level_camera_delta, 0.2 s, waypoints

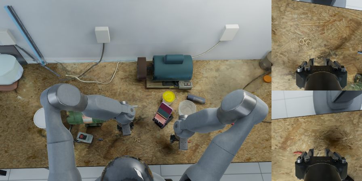R 243 1315 319, 0 100 0, -100 0 8, 36. L -51 1298 384, 1 100 0, -98 1 -18, 37. Camera 1327, 0 89 45, 100 0 0

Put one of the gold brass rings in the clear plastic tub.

R500500499500500500501 L500500500500500500501
